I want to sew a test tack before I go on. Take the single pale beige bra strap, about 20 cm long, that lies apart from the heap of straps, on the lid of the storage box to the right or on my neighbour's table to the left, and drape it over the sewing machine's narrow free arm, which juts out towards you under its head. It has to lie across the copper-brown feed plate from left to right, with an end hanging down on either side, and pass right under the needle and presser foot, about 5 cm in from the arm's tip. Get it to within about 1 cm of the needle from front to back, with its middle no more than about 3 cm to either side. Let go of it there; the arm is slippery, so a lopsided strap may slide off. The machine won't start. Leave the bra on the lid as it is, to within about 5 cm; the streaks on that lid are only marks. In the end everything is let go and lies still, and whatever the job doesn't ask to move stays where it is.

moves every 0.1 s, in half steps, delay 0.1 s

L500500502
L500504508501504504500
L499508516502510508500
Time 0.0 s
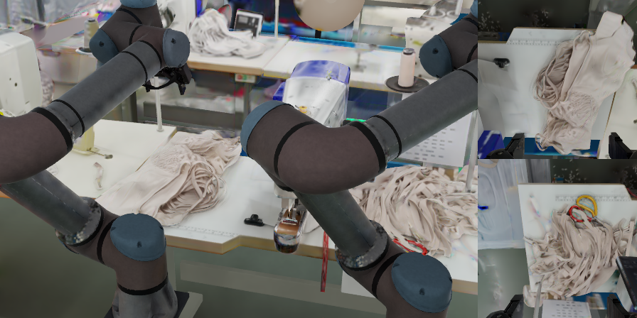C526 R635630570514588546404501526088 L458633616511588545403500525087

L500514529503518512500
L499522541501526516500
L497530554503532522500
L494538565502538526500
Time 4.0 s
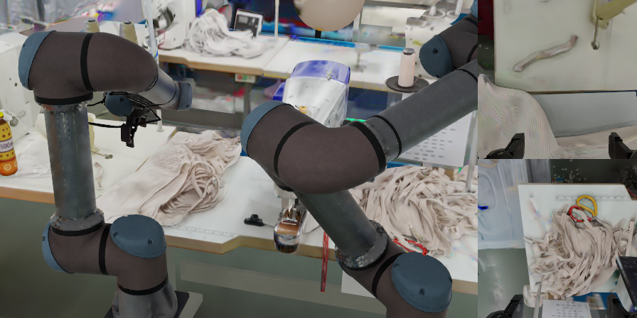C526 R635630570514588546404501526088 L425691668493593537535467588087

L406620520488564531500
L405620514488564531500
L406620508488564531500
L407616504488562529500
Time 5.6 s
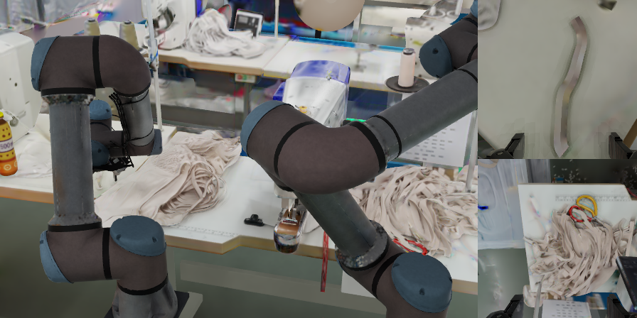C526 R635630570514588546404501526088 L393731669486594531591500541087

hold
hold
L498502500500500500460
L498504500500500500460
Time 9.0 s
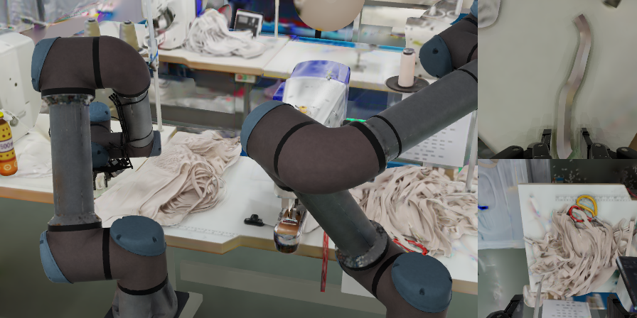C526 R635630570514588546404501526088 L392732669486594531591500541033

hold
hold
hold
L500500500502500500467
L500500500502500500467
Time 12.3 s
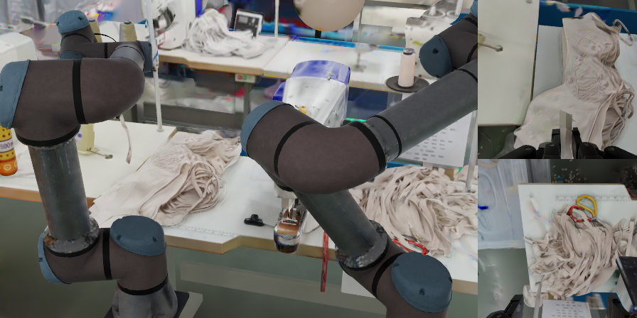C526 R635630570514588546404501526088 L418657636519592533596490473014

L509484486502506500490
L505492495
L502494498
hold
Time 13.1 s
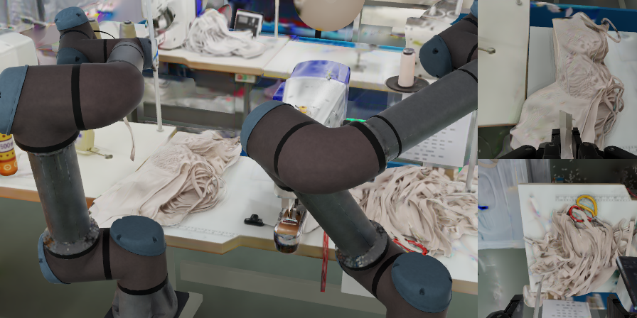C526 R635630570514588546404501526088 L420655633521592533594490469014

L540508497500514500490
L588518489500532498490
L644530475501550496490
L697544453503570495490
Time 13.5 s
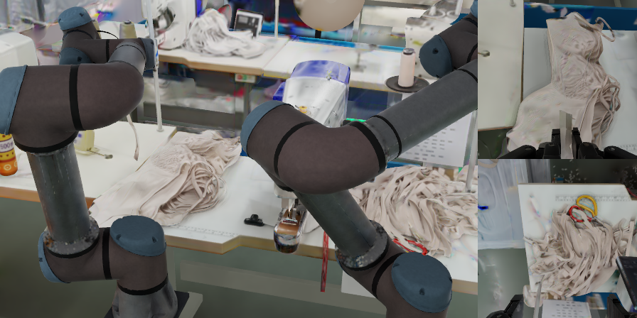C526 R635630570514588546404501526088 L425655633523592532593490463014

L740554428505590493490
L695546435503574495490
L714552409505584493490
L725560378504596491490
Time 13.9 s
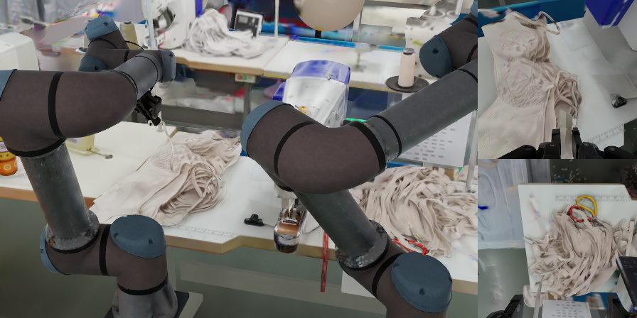C526 R635630570514588546404501526088 L449660627534591525576489436014

L680550394505578493490
L695558360504592491490
L694566329504600489490
L653554356504582491490
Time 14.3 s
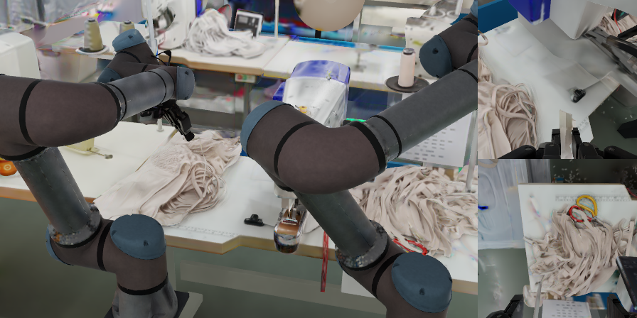C526 R635630570514588546404501526088 L474666613544589512548488413014

L653562328503592487490
L640566306503598487490
L633574281502606483490
L597560324501584487490
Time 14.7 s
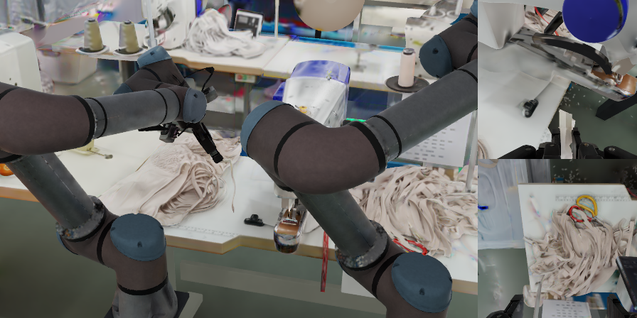C526 R635630570514588546404501526088 L494674593549587495511488401014

L580560319501584487490
L559556328501580487490
L546554333501576487490
L531548352499568488490
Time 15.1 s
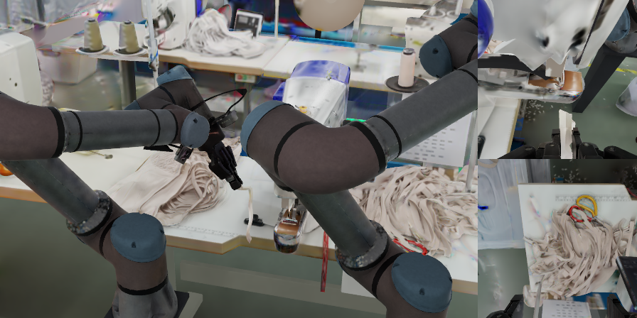C526 R635630570514588546404501526088 L505681571549584478474490404014

L518538386500552490490
L510526424499534494490
L505518456499520496490
L501510477500510498490
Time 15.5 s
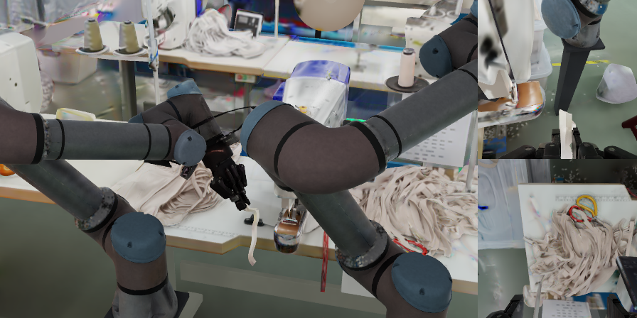C526 R635630570514588546404501526088 L508685557546582467453491412014

L499506488
L499504494
L499504496
hold
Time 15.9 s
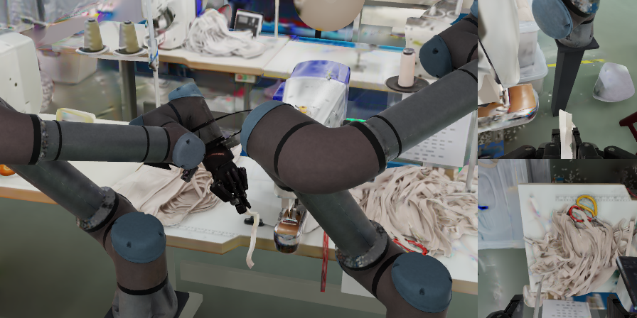C526 R635630570514588546404501526088 L508686554545582465449492415014

hold
hold
hold
hold
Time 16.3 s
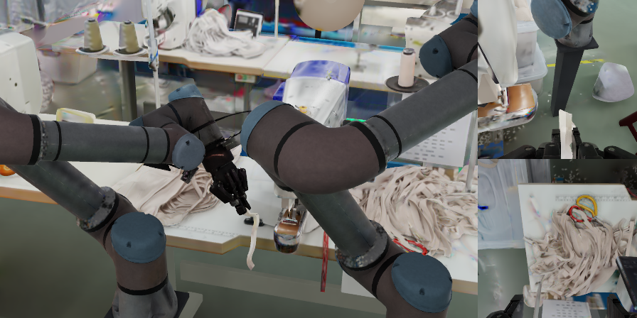C526 R635630570514588546404501526088 L508686554545582465449492415014

hold
L512502497495498497490
L521506493492496493490
L530510489490496490490
L536514486487494488490
L540516485487494486490
L542516485487494486490
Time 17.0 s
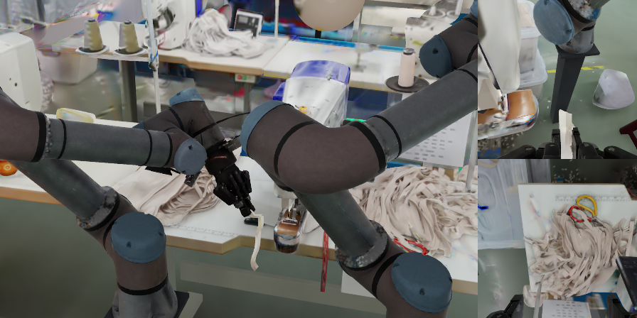C526 R635630570514588546404501526088 L511687553549579463450490414014

L541516483487494486490
L543516482487494486490
L541516483487494486490
L541516483487494486490
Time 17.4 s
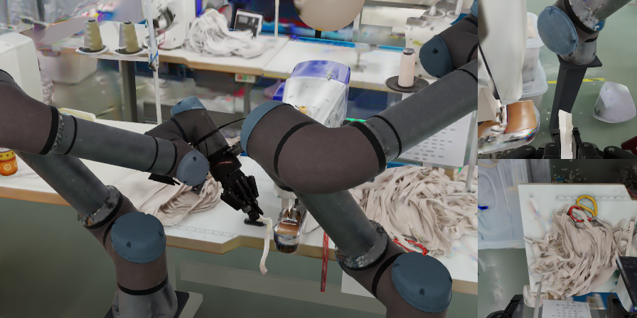C526 R635630570514588546404501526088 L516689551555573460451489413014

L541516483487494486490
L541516483487494486490
L541516483485494487490
L543516482485494487490
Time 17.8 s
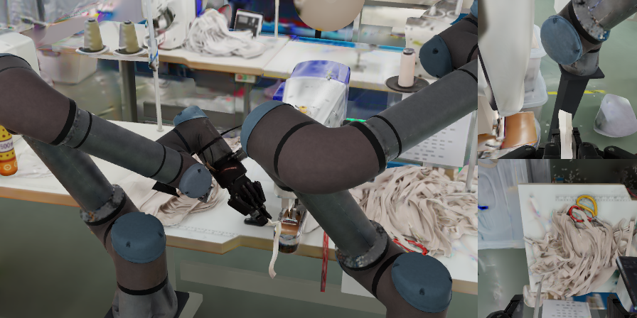C526 R635630570514588546404501526088 L522691549560568457453487413014

L541514483485494487490
L542516487484494485490
L543516491484494483490
L541514493484494483490
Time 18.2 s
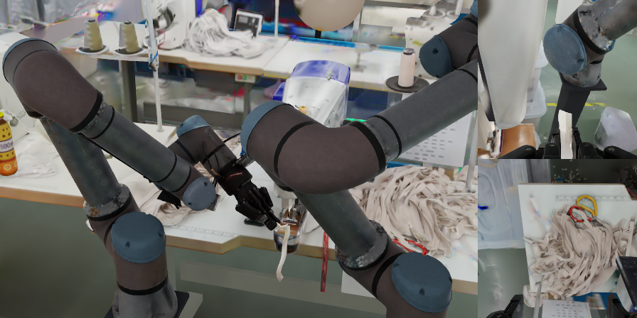C526 R635630570514588546404501526088 L526693547564562455454484412014

L538514506489484486490
L534512517492474490490
L528510525495468495490
L520508535497464497490
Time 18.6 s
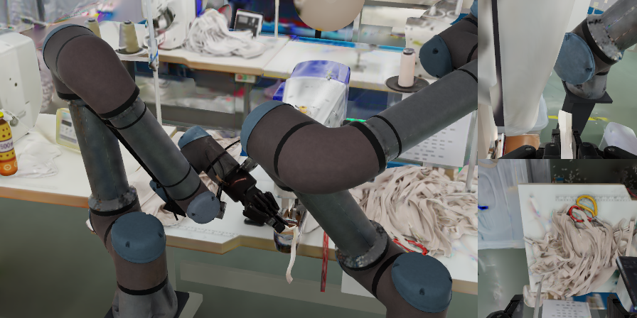C526 R635630570514588546404501526088 L532695547571555456459482411014

L515506542497460497490
L509506543498462498490
L496506540504468507490
L483508536508474519490
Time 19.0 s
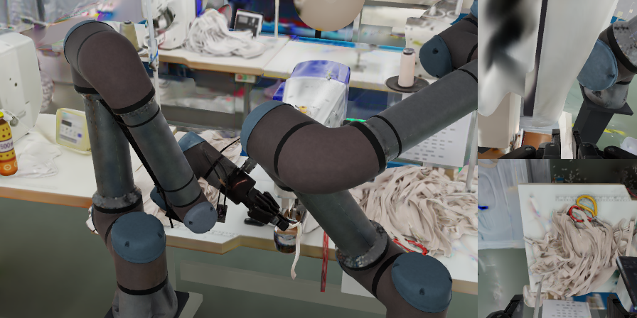C526 R635630570514588546404501526088 L534696552578554467473481406014

L476508530511480524490
L465508526512484528490
L460508521515486532490
L457508519515488532490
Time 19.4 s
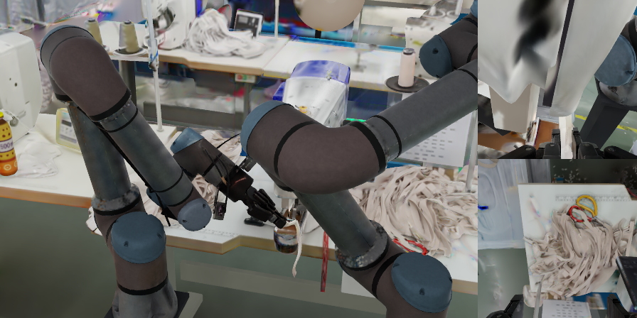C526 R635630570514588546404501526088 L531697556575562477484483403014

L455508518515488532490
L455508518513488532490
L454508516513488530490
L454508516511488530490
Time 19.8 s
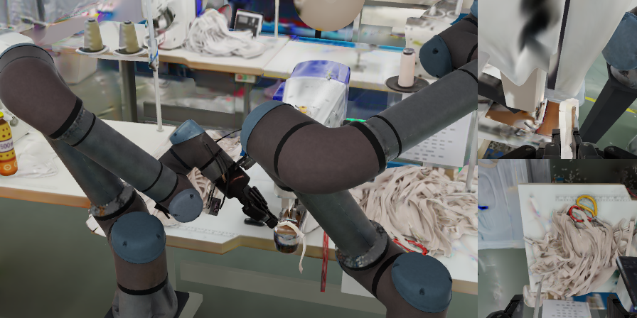C526 R635630570514588546404501526088 L526698558567572484491487401014

L452508516511488530490
L454508516510488528490
L455508518510488527490
L455508518509490523490
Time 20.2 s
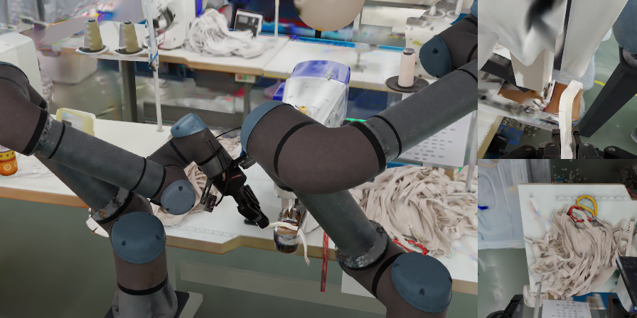C526 R635630570514588546404501526088 L521699559559580490496490401014

L457508519506492519490
L460506521506494517490
L464506524505494515490
L469504525505494513490
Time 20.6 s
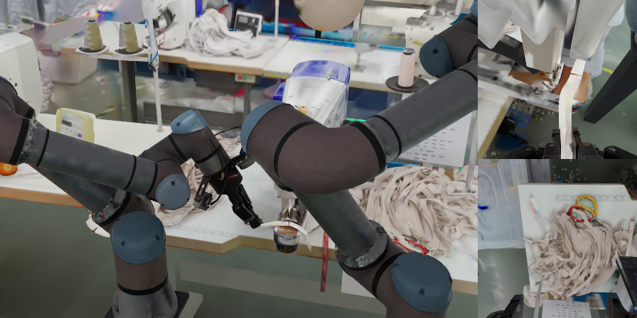C526 R635630570514588546404501526088 L515701562551586495501493400014

L474504524504496511490
L485502524504496507490
L493500524
L501500524
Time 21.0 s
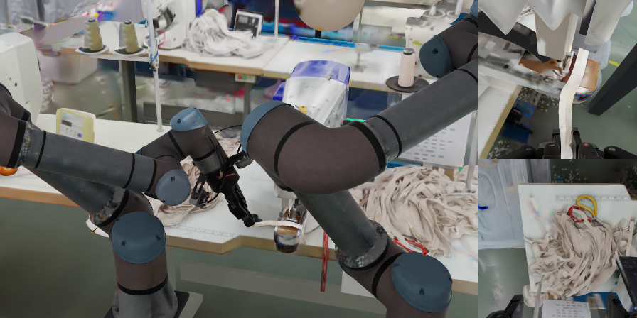C526 R635630570514588546404501526088 L512701564547588497504495400014

L505500523
L507498521
L506498519
L506498517
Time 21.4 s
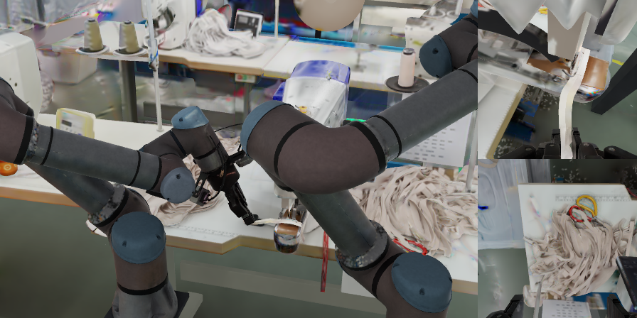C526 R635630570514588546404501526088 L512701567546589498505496400014

L509498512
L510500508
L511500504
L513500501
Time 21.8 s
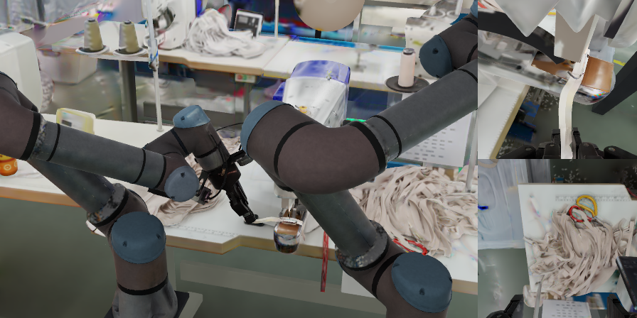C526 R635630570514588546404501526088 L512702569546589498505496400014

L512500499
L512500499
L510500500
L510500500
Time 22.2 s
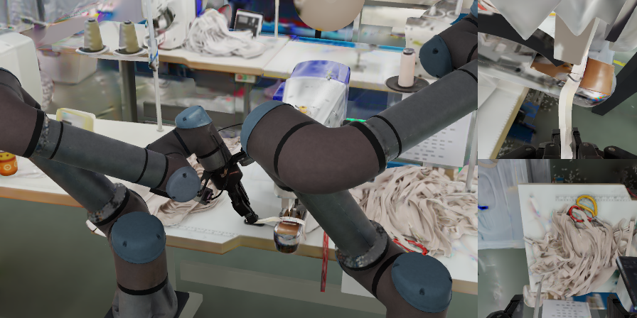C526 R635630570514588546404501526088 L514702569546589498504496400014

L510500500
L510500500
L510502500
L510502500
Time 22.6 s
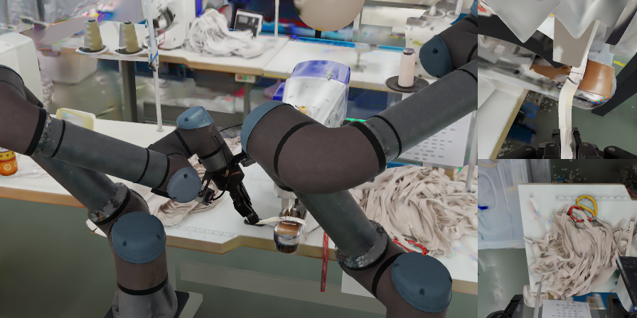C526 R635630570514588546404501526088 L515702568546589498504496400014

L508502500
L508502500
L508502500
L506500501
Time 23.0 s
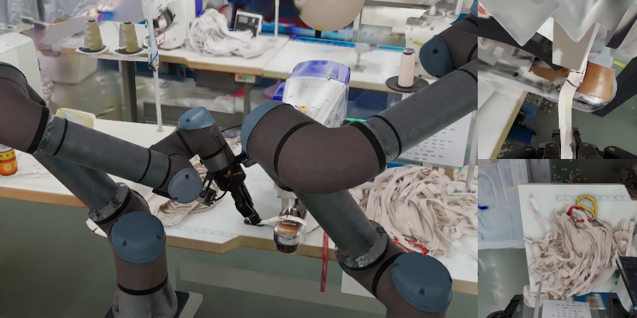C526 R635630570514588546404501526088 L516702568546589498504496400014

L504500501
hold
hold
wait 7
L500500498500500500538
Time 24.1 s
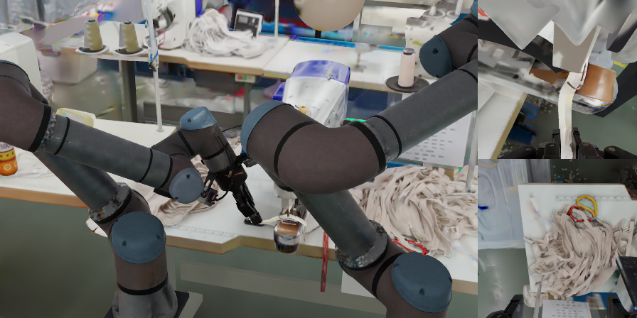C526 R635630570514588546404501526088 L516702569546589498504496400014

L500500498500500500538
L500500498500500500538
L500502500500500500538
L500502500500500500529
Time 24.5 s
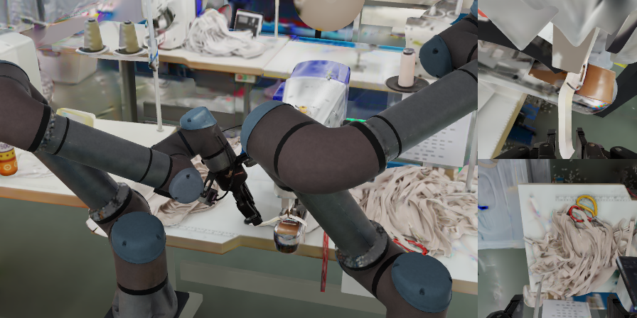C526 R635630570514588546404501526088 L516702568546589498504496400031

L498502500500500500513
hold
hold
hold
